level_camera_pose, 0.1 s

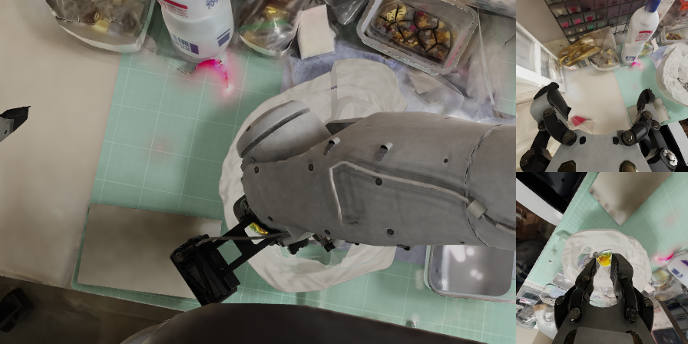R 11 924 107, -11 99 -8, -58 0 82, 25. L -290 797 234, 35 56 75, 90 0 -43, 120. Camera 1030, 0 98 18, 100 0 0
R503731277489599492442500582025 L427699309535556575590500457120

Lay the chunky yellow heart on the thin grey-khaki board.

R494732272488599493446500584018
